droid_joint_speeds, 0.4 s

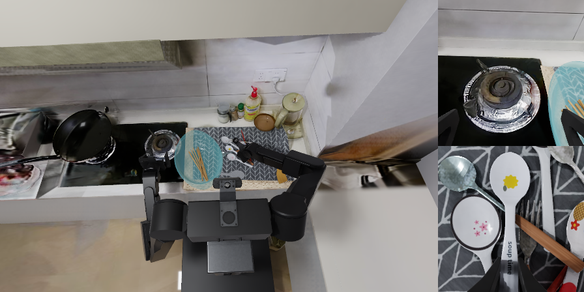R joints -51 34 83 -87 -61 -10 49, 460 -102 34, 28 29 -91, 72 -70 -1, 15. L joints -7 -18 18 118 26 -5 -46, 401 347 199, 93 1 -37, 2 -100 3, 99. Camera -171 23 1298, 48 0 -88, -3 -100 -2

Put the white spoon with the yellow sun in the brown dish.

[-0.09, 0.07, -0.04, -0.20, -0.04, -0.08, 0.13, 1.00, 0.00, 0.00, 0.00, 0.00, 0.00, 0.00, 0.00, 0.01]
